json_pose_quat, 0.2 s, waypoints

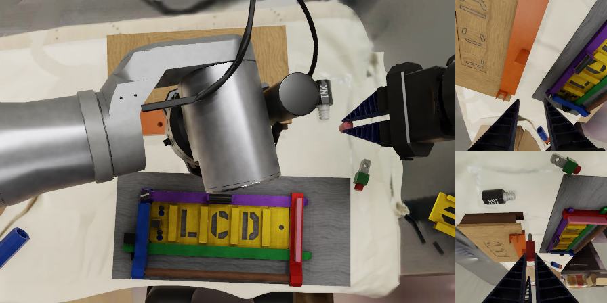R 399 -193 165, -3 46 -89, -100 -5 0, 14. L 379 47 140, 5 15 -99, -91 -41 -11, 38. Camera 304 1 749, 10 -3 -100, 0 -100 3
{"right": {"position": [0.399, -0.193, 0.165], "rotation": [0.162, -0.703, 0.671, 0.173], "gripper": 0.014}, "left": {"position": [0.379, 0.047, 0.140], "rotation": [0.079, -0.839, 0.538, 0.019], "gripper": 0.038}}

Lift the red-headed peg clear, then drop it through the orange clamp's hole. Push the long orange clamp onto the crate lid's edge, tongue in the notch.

{"right": {"gripper": 0.000}, "left": {"position": [0.359, 0.060, 0.143], "rotation": [0.072, -0.874, 0.480, -0.007]}}
